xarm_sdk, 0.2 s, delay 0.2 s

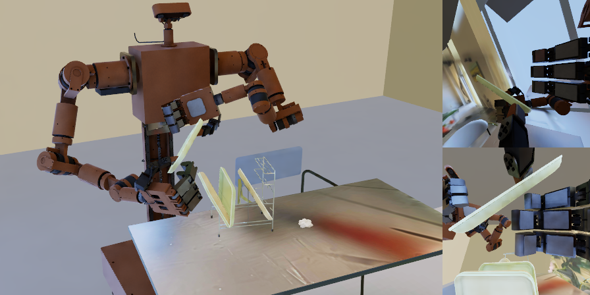R 505 -172 335, -52 62 59, -43 -78 45, 0, tips -140 -60 121, -117 -77 109, -70 -81 93, -52 -107 82. L 340 -78 390, 89 -46 0, -41 -80 43, 51, tips -135 58 130, -145 117 128, -120 143 128, -95 167 116. Camera 1903 -788 939, -83 45 -34, 48 88 0
right.set_servo_cartesian([504.8, -172.0, 334.7, 37.6, 42.1, 178.7])
right.set_gripper_position(0)
right.move_thumb(-139.7, -60.5, 121.2)
right.move_index(-117.0, -77.3, 108.8)
right.move_middle(-70.4, -80.7, 93.4)
right.move_ring(-51.8, -106.8, 81.8)
left.set_servo_cartesian([340.1, -77.8, 389.8, 90.4, -64.3, 62.4])
left.set_gripper_position(359)
left.move_thumb(-134.7, 57.8, 130.1)
left.move_index(-145.4, 117.2, 128.5)
left.move_middle(-120.0, 143.4, 127.8)
left.move_ring(-94.7, 167.3, 116.3)

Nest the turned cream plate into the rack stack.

right.set_servo_cartesian([504.8, -172.0, 334.7, 37.5, 42.2, 178.6])
right.move_thumb(-139.9, -60.6, 121.1)
right.move_index(-117.5, -77.9, 109.6)
right.move_middle(-70.3, -80.6, 93.2)
right.move_ring(-52.6, -107.5, 82.0)
left.set_servo_cartesian([384.7, -81.4, 416.7, 75.0, -56.3, 79.5])
left.move_index(-146.9, 118.7, 128.6)
left.move_middle(-121.6, 144.9, 127.9)
left.move_ring(-96.0, 168.7, 116.3)
